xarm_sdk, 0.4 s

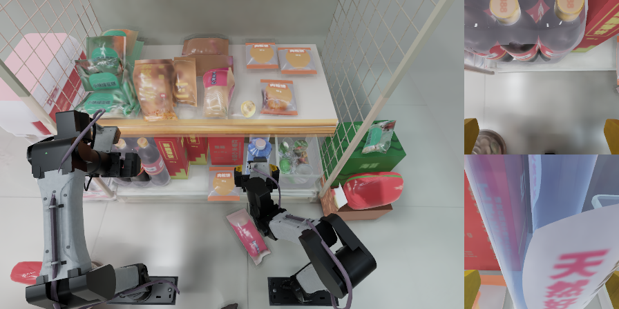R 367 -111 267, 96 0 -26, 1 -100 4, 93. L 275 291 430, 45 -1 -90, 0 -100 2, 94. Camera -97 -38 1048, 55 1 -83, 1 -100 -1
right.set_servo_cartesian([367.2, -111.1, 266.7, 171.5, -74.5, 8.8])
right.set_gripper_position(841)
left.set_servo_cartesian([275.1, 290.6, 430.4, 179.0, -26.5, 0.5])
left.set_gripper_position(850)

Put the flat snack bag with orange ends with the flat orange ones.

right.set_servo_cartesian([312.2, -107.0, 280.8, 157.1, -75.4, 22.5])
right.set_gripper_position(846)
left.set_servo_cartesian([275.1, 290.6, 430.6, 179.0, -26.5, 0.4])
